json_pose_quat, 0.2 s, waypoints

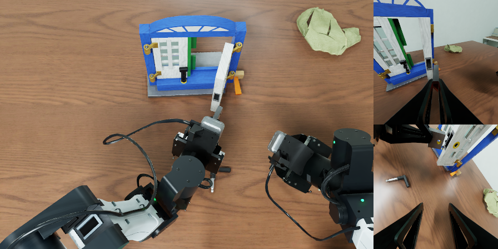R 264 -159 121, 59 48 -65, 79 -50 35, 45. L 314 -18 139, 88 -42 -23, -43 -90 -1, 10. Camera 34 36 901, 34 0 -94, 0 -100 0
{"right": {"position": [0.264, -0.159, 0.121], "rotation": [0.042, -0.759, -0.500, -0.416], "gripper": 0.045}, "left": {"position": [0.314, -0.018, 0.139], "rotation": [0.134, 0.765, -0.176, 0.605], "gripper": 0.010}}

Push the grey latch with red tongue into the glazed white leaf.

{"right": {"position": [0.266, -0.160, 0.120], "rotation": [0.041, -0.762, -0.498, -0.412], "gripper": 0.046}, "left": {"position": [0.315, -0.015, 0.140], "rotation": [0.129, 0.765, -0.164, 0.609], "gripper": 0.000}}
